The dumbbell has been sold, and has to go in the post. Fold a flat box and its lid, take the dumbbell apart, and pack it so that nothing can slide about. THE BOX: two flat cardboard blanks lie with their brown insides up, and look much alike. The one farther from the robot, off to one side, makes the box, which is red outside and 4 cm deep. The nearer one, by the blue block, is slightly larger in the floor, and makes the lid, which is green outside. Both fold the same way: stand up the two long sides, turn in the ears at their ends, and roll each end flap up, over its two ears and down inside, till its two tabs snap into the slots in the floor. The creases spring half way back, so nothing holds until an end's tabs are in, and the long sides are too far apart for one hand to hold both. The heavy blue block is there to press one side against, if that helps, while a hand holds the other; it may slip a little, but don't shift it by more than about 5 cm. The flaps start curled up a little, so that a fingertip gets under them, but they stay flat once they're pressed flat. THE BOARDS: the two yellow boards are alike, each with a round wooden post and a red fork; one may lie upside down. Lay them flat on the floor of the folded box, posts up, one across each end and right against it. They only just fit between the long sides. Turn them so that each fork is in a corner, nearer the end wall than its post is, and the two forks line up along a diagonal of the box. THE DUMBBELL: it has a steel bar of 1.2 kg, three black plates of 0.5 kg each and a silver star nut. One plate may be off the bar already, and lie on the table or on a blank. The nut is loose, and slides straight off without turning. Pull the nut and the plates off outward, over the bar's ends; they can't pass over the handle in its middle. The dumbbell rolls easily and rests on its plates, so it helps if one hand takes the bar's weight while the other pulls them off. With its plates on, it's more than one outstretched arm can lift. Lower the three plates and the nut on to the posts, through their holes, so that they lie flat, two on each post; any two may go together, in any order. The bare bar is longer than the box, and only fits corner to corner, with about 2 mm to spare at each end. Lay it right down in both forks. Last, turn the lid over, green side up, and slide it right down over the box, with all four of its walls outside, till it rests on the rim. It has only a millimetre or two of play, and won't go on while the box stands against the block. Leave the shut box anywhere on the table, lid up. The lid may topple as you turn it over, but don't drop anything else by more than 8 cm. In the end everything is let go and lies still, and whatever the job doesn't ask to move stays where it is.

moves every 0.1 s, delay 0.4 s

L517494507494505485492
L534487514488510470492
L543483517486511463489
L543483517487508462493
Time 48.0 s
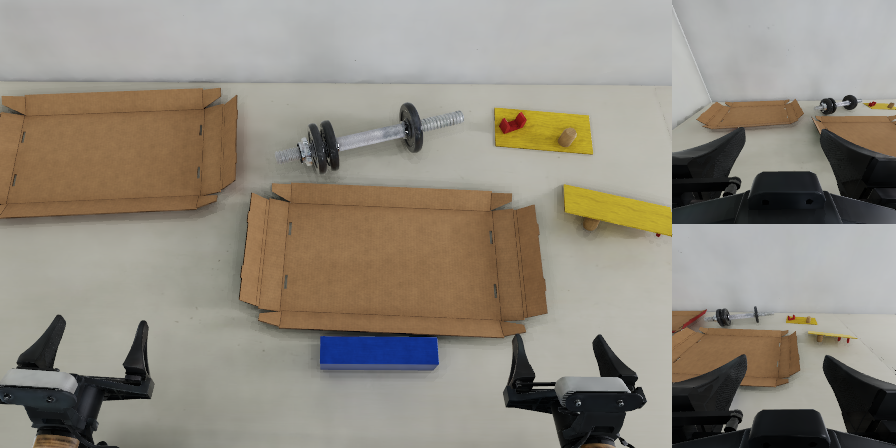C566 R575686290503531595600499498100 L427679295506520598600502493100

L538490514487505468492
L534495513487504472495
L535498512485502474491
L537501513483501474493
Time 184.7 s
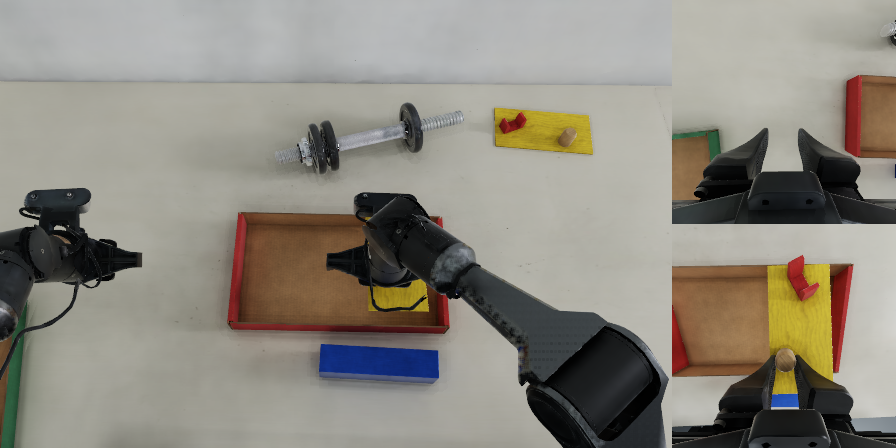C566 R520705318502600509600498494024 L416697323501594535600499499039

hold
hold
R509504498
R518508495500501500490
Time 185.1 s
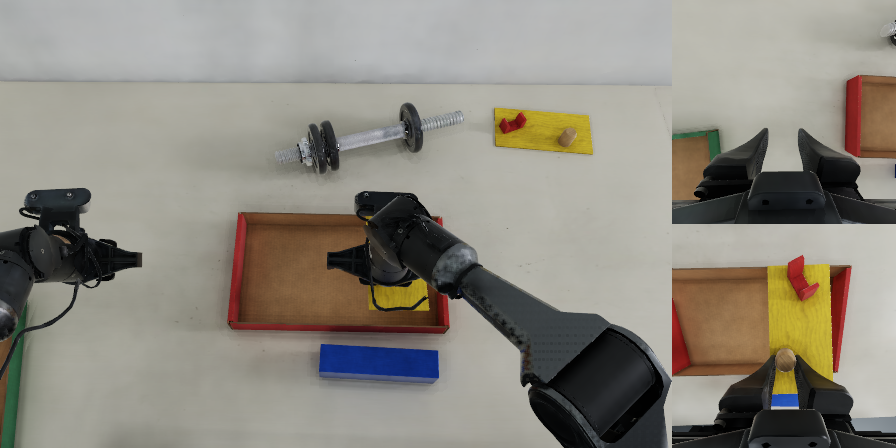C566 R520704318502599510600499494024 L416697323501594535600499499039

R518517495
R512524498
R504528500
R502529501
R501528503501499500490
R502525505502499500490
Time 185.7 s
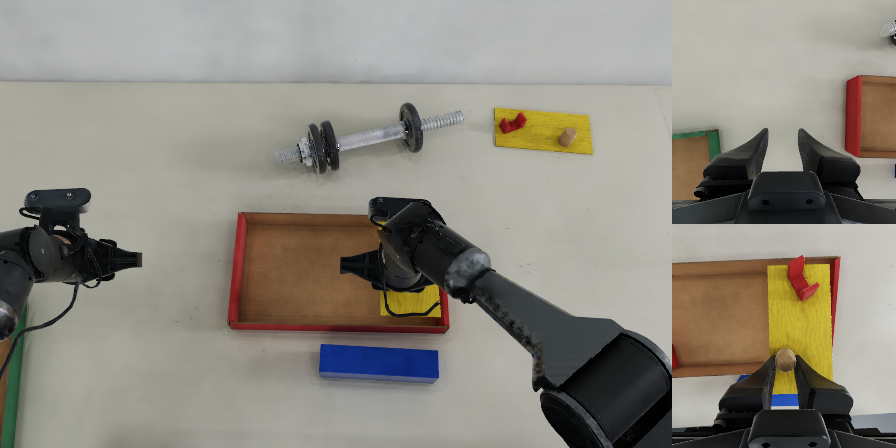C566 R525706316503600509600498492024 L416697323501594535600499499039

R502521504504500500490
R501519501507500500490
R501518499508500500490
R500517498509500500490
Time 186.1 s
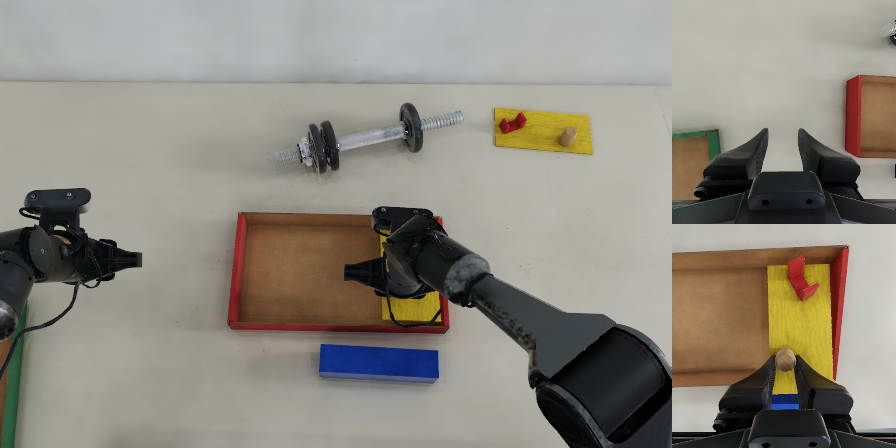C566 R526713317502599511600499492024 L416697323501594535600499499039

R498515497509500500490
R497513497510500501490
R497513497511500501490
R497512497510499501490
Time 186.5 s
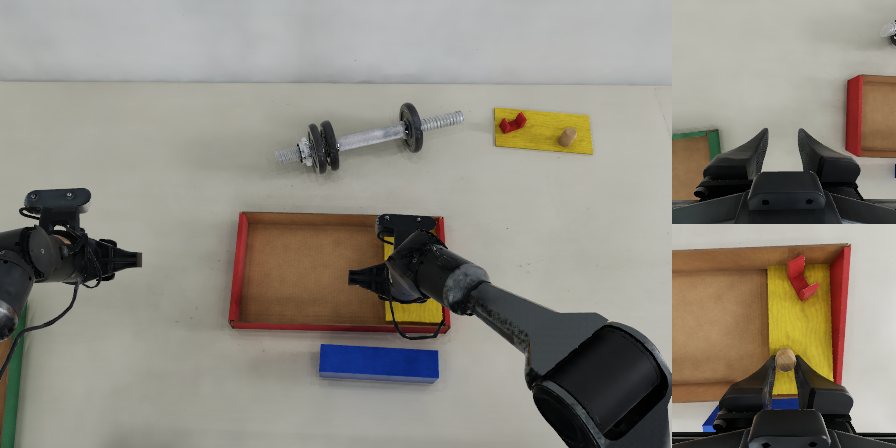C566 R528718318503598518600498492024 L416697323501594535600499499039

R497509497507499501490
R500506498504499501490
R502504498
R503503497
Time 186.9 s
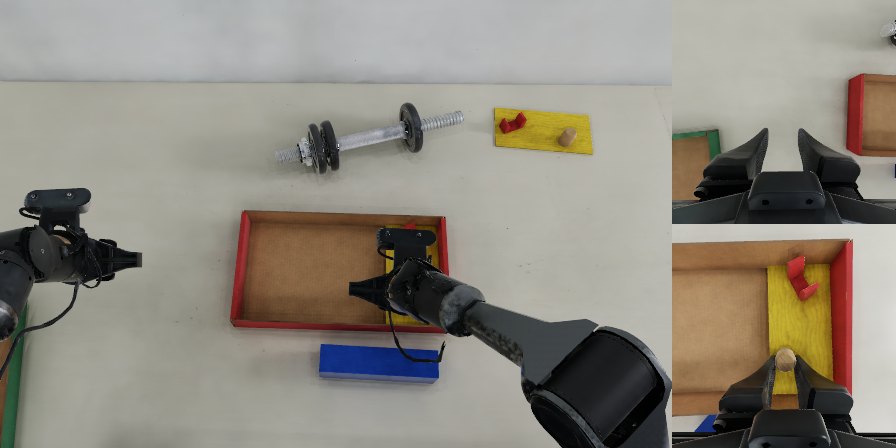C566 R529722317505596529600498491024 L416697323501594535600499499039

R503504496
R504505497
R503505498
R502504498
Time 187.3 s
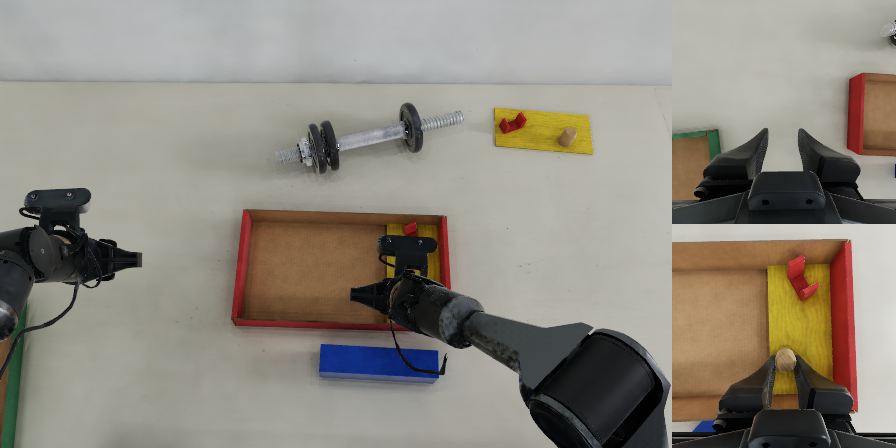C566 R529724317504594534600498492024 L416697323501594535600499499039

R501504498
R501504497
R501503497
R501503498
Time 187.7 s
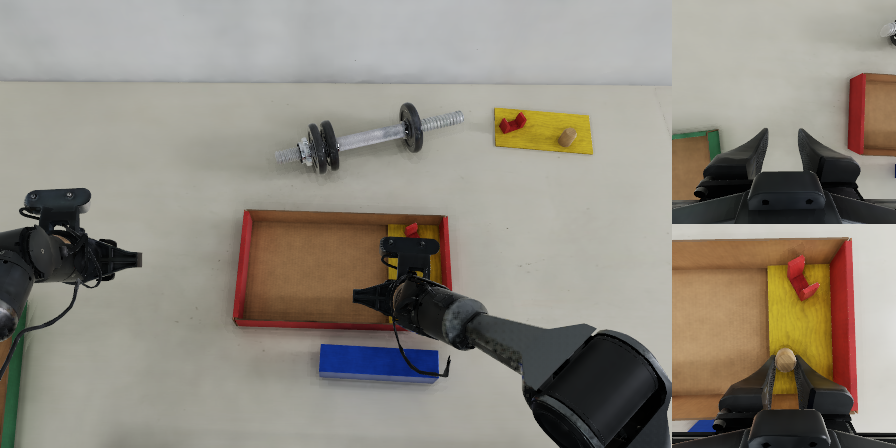C566 R530724317504594534600499493024 L416697323501594535600499499039

R500502499
hold
hold
R500501499500500500519
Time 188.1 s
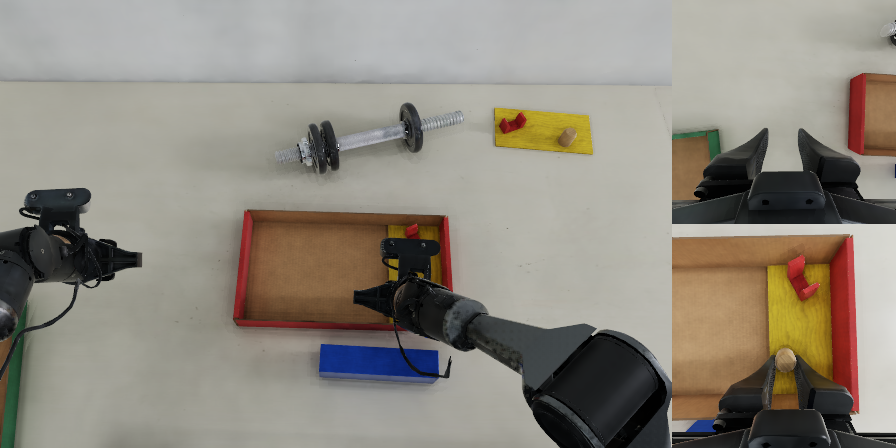C566 R530724317503594534600499493024 L416697323501594535600499499039

R500501499500500500519
R500501500500500500515
hold
hold
hold
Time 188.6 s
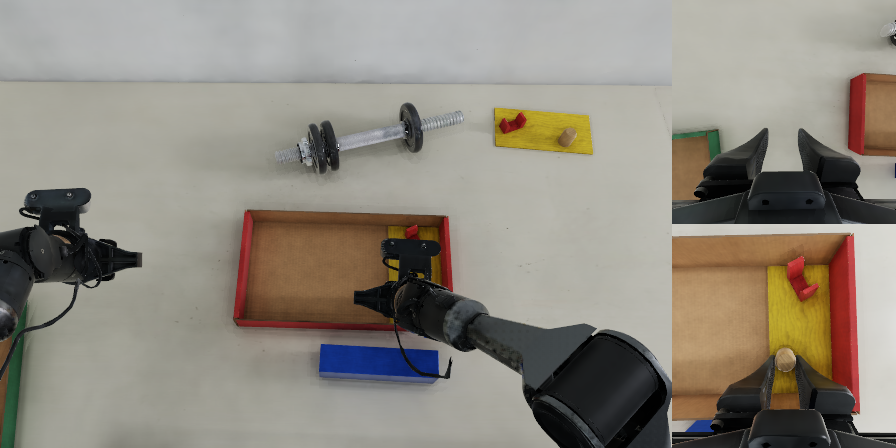C566 R530725316503594534600499492033 L416697323501594535600499499039

hold
R500485498
R500469497
R503456498
R505451500499502500500
R514464510500504500500
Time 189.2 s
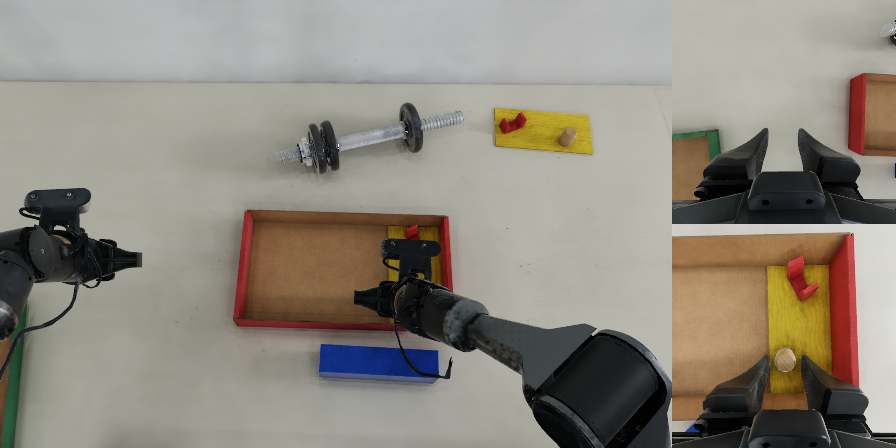C566 R530724316503594534600499493041 L416697323501594535600499499040

R524478520500507499500
R529488525500508499500
R531493528500509499500
R531496529500508500500
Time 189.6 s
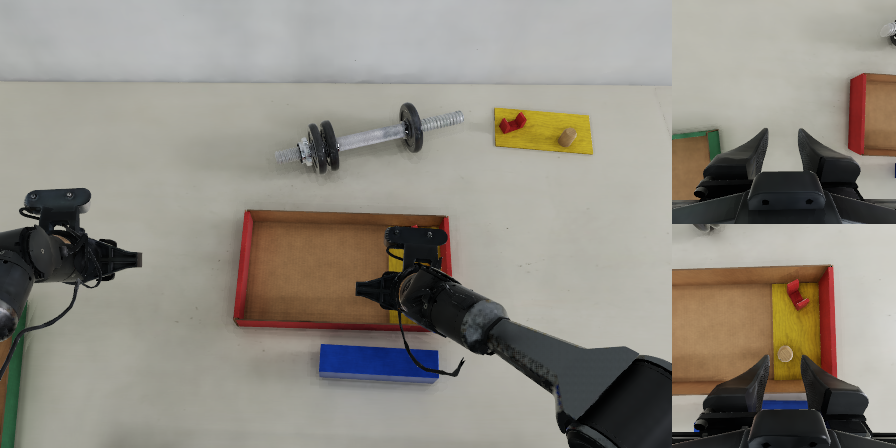C566 R531712317502594535600500492041 L416697323501594535600499499040

R531500529500508499500
R531502529500508499500
R531502530500507499500
R530501531501507500500
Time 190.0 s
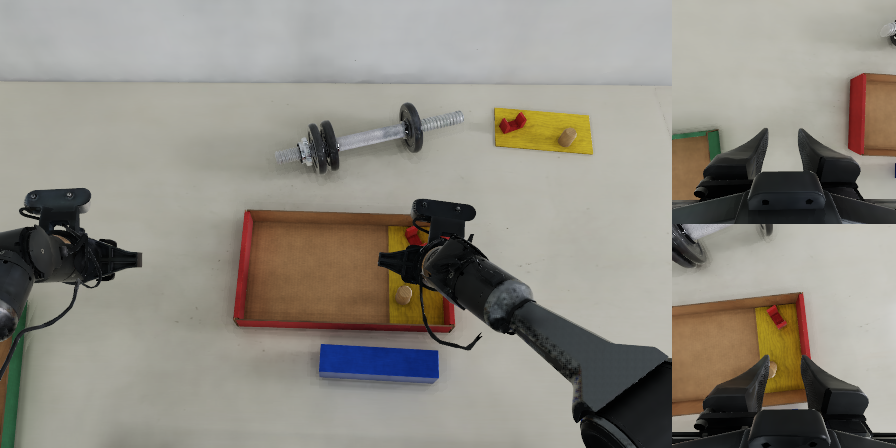C566 R540708325506593536599500483041 L416697323501594535600499499040

R530500532502506500506
R529500533503506501506
R528500534503505501500
R528500535503504501500
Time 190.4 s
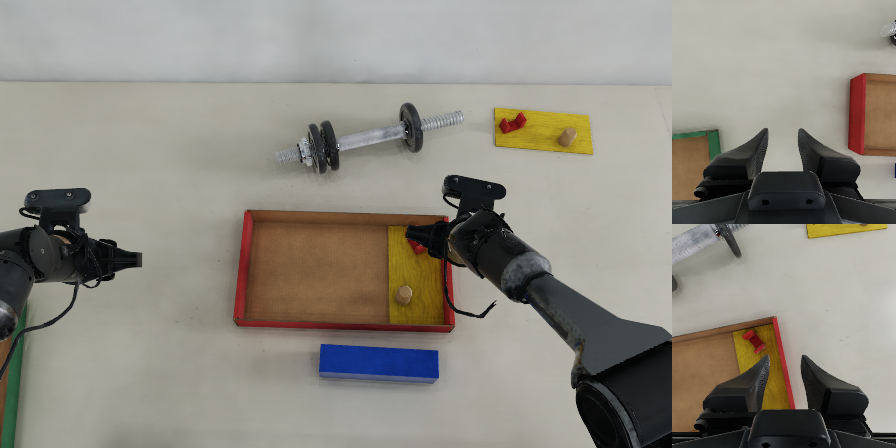C566 R552709334511593535597499474041 L416697323501594535600499499040

R529500535504504500500
R529500534504504500500
R529500534505503500500
R529499535505503499500
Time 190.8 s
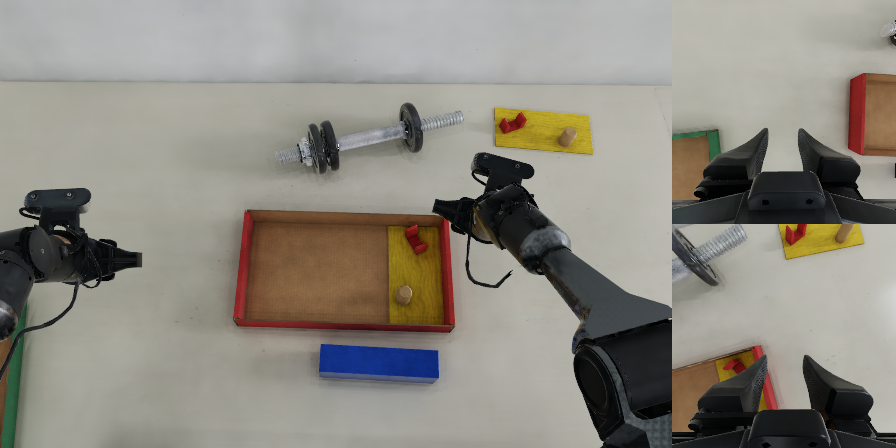C566 R563709344514592536594499467047 L416697323501594535600499499040

R529499535505502499500
R529499535505502499500
R530499535505501499500
R530498535506502499500
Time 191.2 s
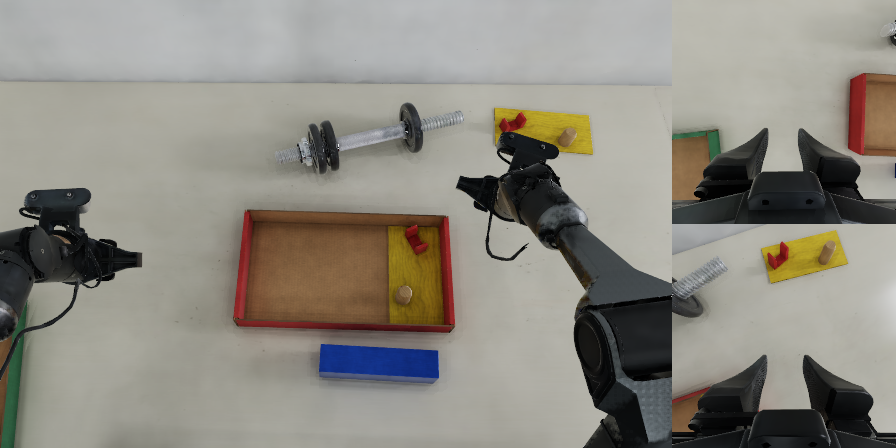C566 R573710354517591539593499462047 L416697323501594535600499499040

R530498535506501499505
R530498535507501499505
R530498535507501499500
R530498535507501498500
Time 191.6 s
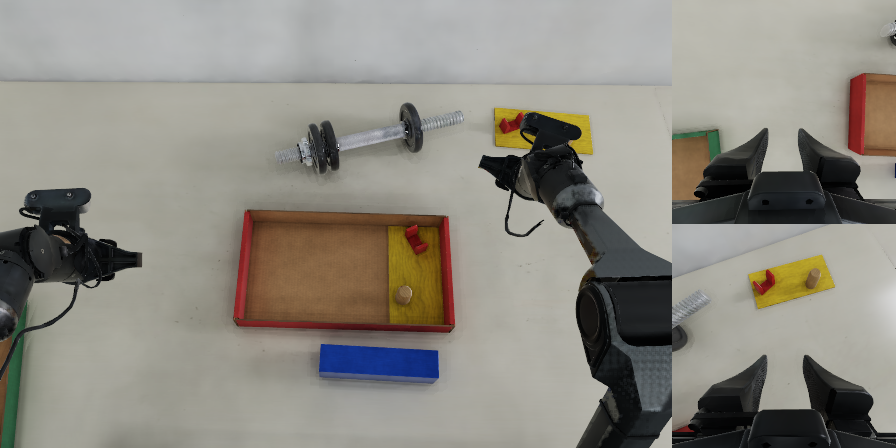C566 R584711364519588542591499460047 L416697323501594535600499499040

R530497535507500498500
R527497533507500498500
R519497524505499498500
R516497521505499498500
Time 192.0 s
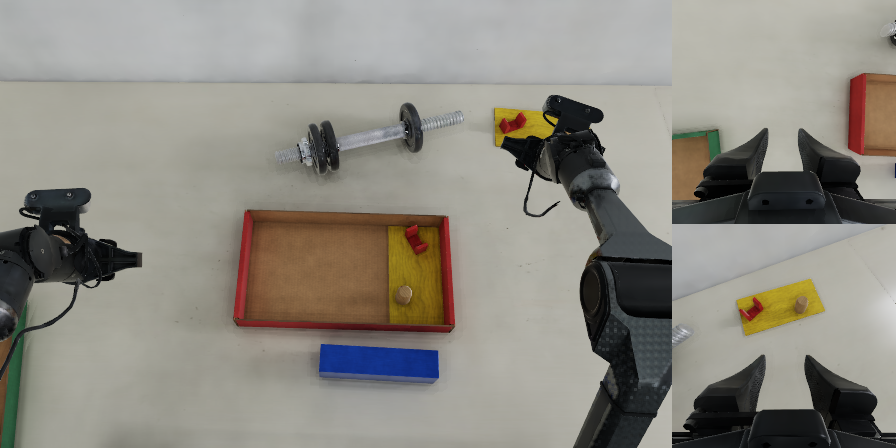C566 R595712374522585547591500458051 L416697323501594535600499499040

R513497519505499499500
R513496519505500499500
R512496517505500499500
R510496515504500499500
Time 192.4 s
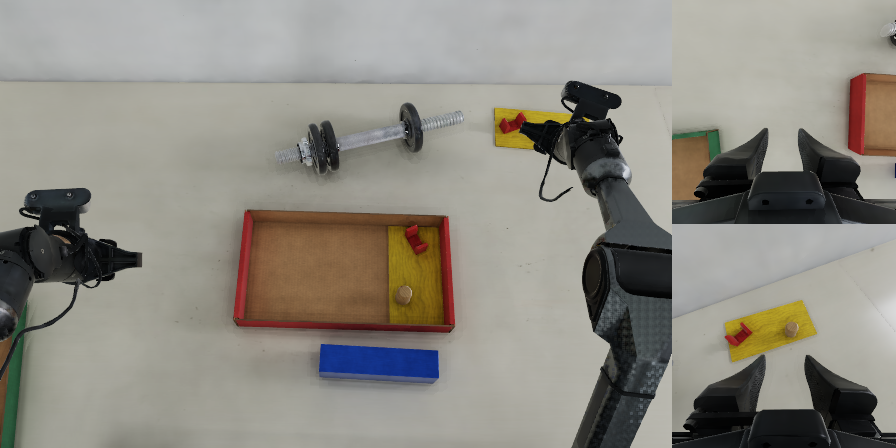C566 R604712383525582551590499457051 L416697323501594535600499499040

R508496513504499499500
R507496511503499499500
R507495511503499499500
R506495511503500500500
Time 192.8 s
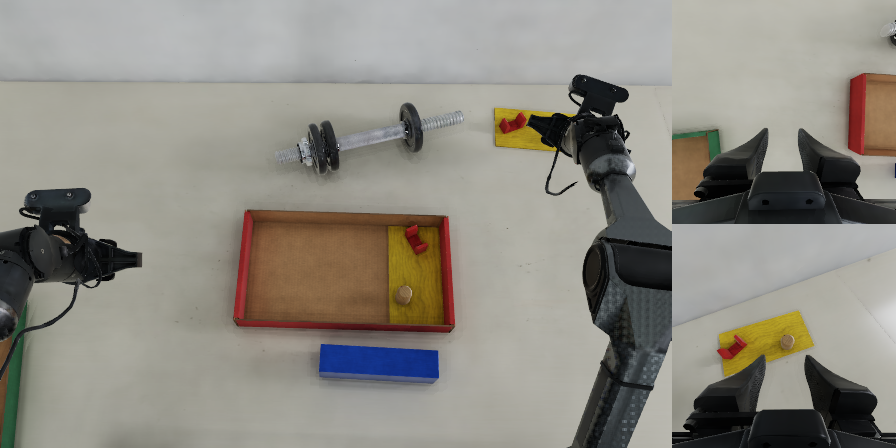C566 R608713387526580554590499457051 L416697323501594535600499499040

R506496510503500500500
R504496507
R502497505
R500497504
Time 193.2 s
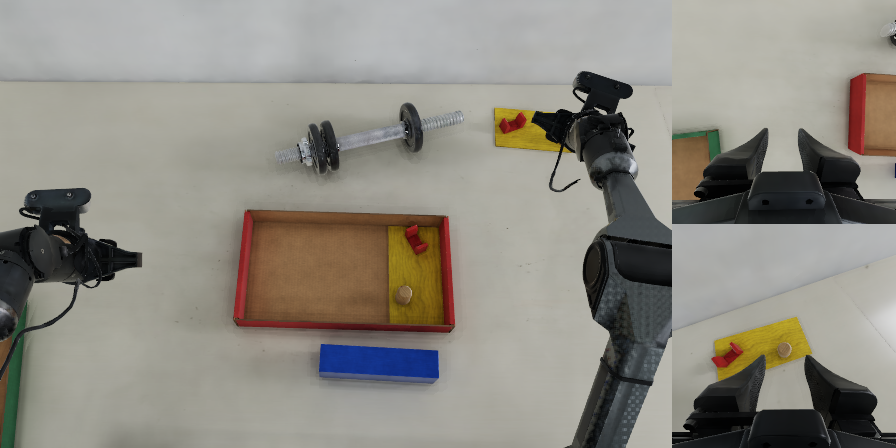C566 R610713390527579556591499458051 L416697323501594535600499499040

R500496504
R500496504
R500496504
R500497504
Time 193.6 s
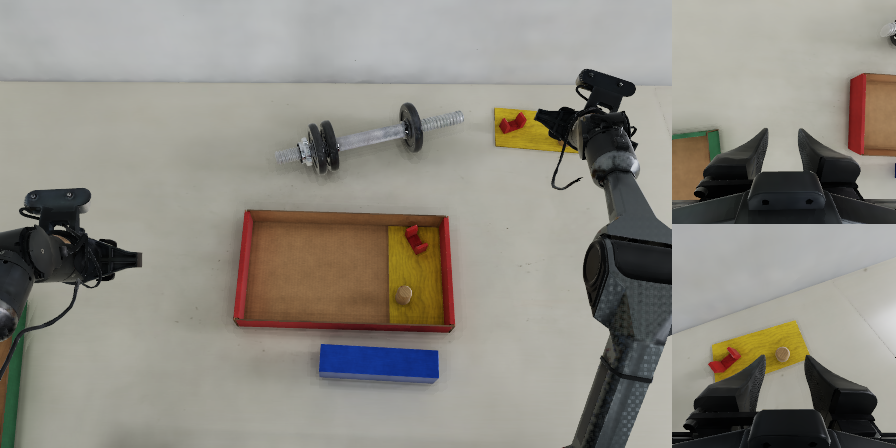C566 R612713391527578556591499458051 L416697323501594535600499499040

R500498503
hold
hold
hold
hold
